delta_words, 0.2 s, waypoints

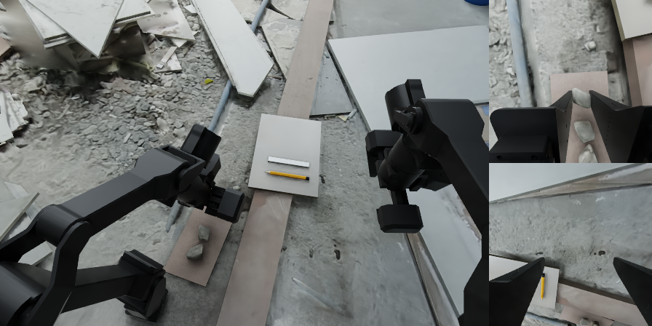R 252 565 336, 1 99 13, -2 13 -99, 86. L -81 665 377, 19 93 30, 92 -6 -38, 18. Camera 716, 0 81 59, 100 0 0

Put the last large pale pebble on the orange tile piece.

R right 0 tipaway 0 close 1 L right 5 down 22 near 10 cw 1 close 14
